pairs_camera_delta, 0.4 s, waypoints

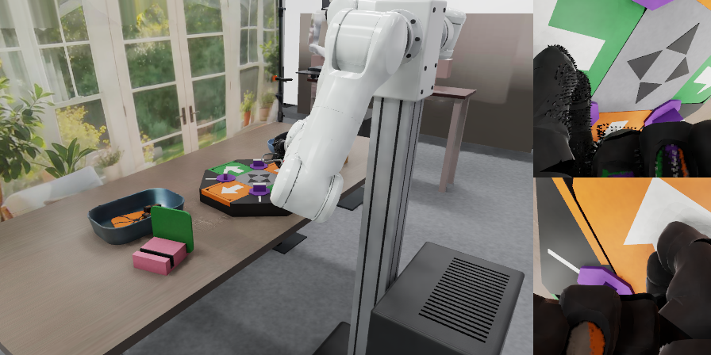R 62 -36 1398, 0 93 38, 99 5 -14, 0, tips 6 -150 186, 8 -140 173, 0 -131 118, 8 -123 102, 20 -127 101. L 72 7 1236, 0 92 38, -37 -36 86, 0, tips -13 156 183, -5 147 170, -19 132 96, -3 134 89, 8 132 78. Camera 550, 0 -92 -38

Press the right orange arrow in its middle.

R: position x=-2 y=+5 z=+2 rotation rx=+0.0 ry=+0.0 rz=+0.2 thumb thumb_x=+2 thumb_y=+2 thumb_z=+0 index index_x=+0 index_y=+2 index_z=-2 middle middle_x=+0 middle_y=+0 middle_z=+0 ring ring_x=+0 ring_y=+0 ring_z=+0 little little_x=+0 little_y=+0 little_z=+0 | L: position x=+0 y=+0 z=+0 rotation rx=+0.0 ry=-0.1 rz=+0.0 thumb thumb_x=+0 thumb_y=+0 thumb_z=+0 middle middle_x=+0 middle_y=+0 middle_z=+0
